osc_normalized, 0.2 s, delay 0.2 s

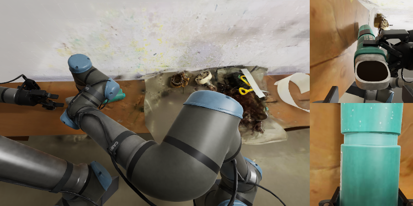R 497 308 70, -10 25 -96, -92 -39 -1, 71. L 480 441 115, -4 -96 -28, 13 -28 95, 88. Camera 223 -32 759, 35 -2 -94, -3 -100 1

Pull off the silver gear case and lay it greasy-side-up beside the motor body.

[0.000, 0.000, 0.000, 0.000, 0.000, 0.000, 0.29, 0.009, -0.244, -0.049, 0.000, 0.000, 0.000, -1.00]
